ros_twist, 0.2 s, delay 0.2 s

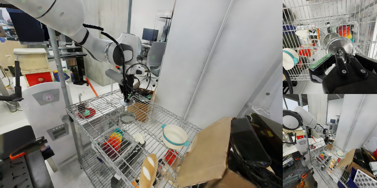R 753 112 139, 1 -4 -100, 2 100 -4, 17. Camera 374 -325 512, 66 57 -49, 70 -70 12

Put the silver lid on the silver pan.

twist: {linear: {x: -0.002, y: 0.000, z: -0.001}, angular: {x: 0.01, y: 0.01, z: 0.00}}
gripper: {position: 0.000}
